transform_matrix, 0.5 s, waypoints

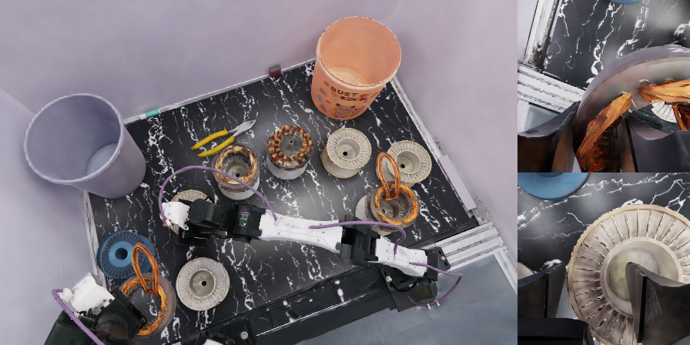R 324 286 97, 28 77 -58, 94 -35 -1, 59. L 147 444 225, 39 17 -90, 40 -92 0, 35. Camera 122 145 1045, 29 -11 -95, -33 -94 0
right matrix: 0.204 0.938 0.280 0.324 0.540 -0.346 0.767 0.286 0.817 -0.006 -0.577 0.097; gripper: 0.059
left matrix: 0.829 0.397 0.394 0.147 0.360 -0.918 0.167 0.444 0.428 0.003 -0.904 0.225; gripper: 0.035

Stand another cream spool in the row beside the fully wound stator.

right matrix: 0.201 0.939 0.281 0.318 0.527 -0.345 0.777 0.273 0.826 -0.008 -0.564 0.137; gripper: 0.060
left matrix: 0.833 0.390 0.393 0.147 0.352 -0.921 0.169 0.444 0.428 -0.003 -0.904 0.226; gripper: 0.000
